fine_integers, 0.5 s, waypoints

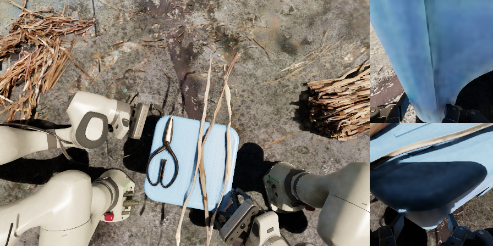R -5 -47 210, 40 39 -83, 70 -71 -1, 70. L 253 136 99, -23 -80 -56, -93 34 -10, 55. Camera 211 82 861, 7 -3 -100, -4 -100 3
-473,-4707,20988,-26010,-10582,-7886,7046,25277,13622,9901,12533,-18976,7853,5464

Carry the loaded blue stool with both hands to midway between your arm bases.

-4183,-7471,19086,-26022,-10368,-8273,7063,20525,11013,8086,12527,-18975,7876,4444
